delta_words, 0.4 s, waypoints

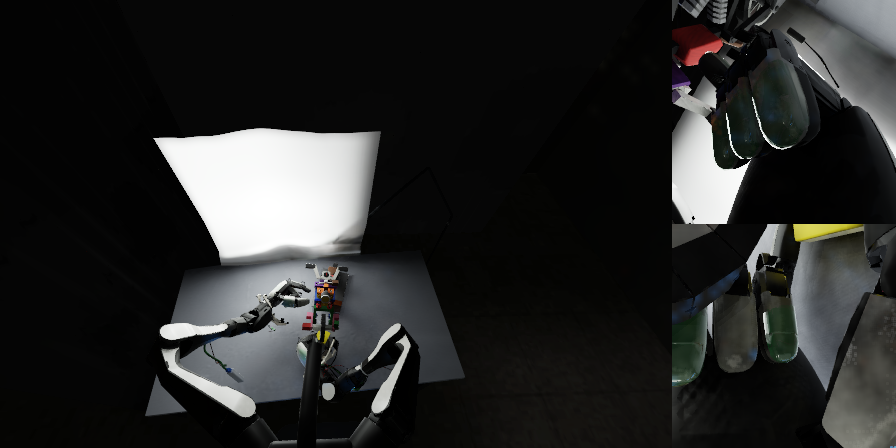R -51 1179 331, 22 88 43, 90 -1 -45, 48, tips 43 106 67, 48 35 76, 19 76 -1, 32 72 -13, 47 73 -29. L -106 1030 457, 98 -16 7, 1 42 91, 42, tips 13 -105 67, 19 -39 75, 9 -76 -4, 27 -74 -14, 44 -77 -30. Camera 1200, 1 78 63, 100 -1 0

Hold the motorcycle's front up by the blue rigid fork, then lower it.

R left 1 down 9 near 1 ccw 1 close 48t500500500 L close 3t500500500i500500500
